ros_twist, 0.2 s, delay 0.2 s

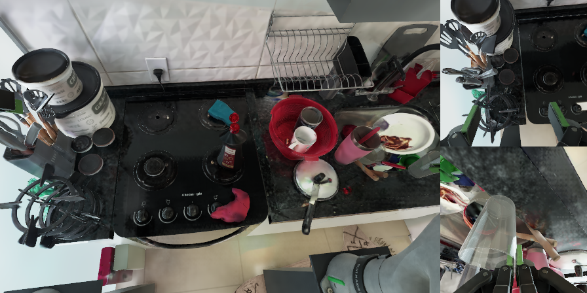R 290 -796 127, 37 30 -88, -76 64 -10, 7. L 352 333 469, 49 0 -87, -3 -100 -1, 91. Camera 75 -15 790, 47 -9 -88, -10 -99 5

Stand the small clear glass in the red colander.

right_twist: {linear: {x: -0.001, y: 0.008, z: 0.005}, angular: {x: 0.00, y: 0.00, z: 0.00}}
right_gripper: {position: 0.000}
left_twist: {linear: {x: 0.000, y: 0.000, z: 0.000}, angular: {x: 0.00, y: 0.00, z: 0.00}}
left_gripper: {position: 0.091}
